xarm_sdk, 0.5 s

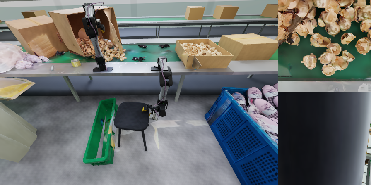R -355 -136 404, -8 91 -41, 1 41 91, 93. L 273 351 983, 45 1 -89, 2 -100 0, 94. Camera -1021 -105 1273, 75 2 -67, 1 -100 -2
right.set_servo_cartesian([-354.6, -135.5, 404.1, 114.2, -2.6, -176.0])
right.set_gripper_position(839)
left.set_servo_cartesian([273.0, 351.0, 982.7, -179.8, -26.6, 1.0])
left.set_gripper_position(850)

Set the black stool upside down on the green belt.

right.set_servo_cartesian([-359.0, -123.2, 405.8, 99.1, -0.8, -175.4])
right.set_gripper_position(847)
left.set_servo_cartesian([273.0, 351.0, 982.8, -179.8, -26.6, 1.0])
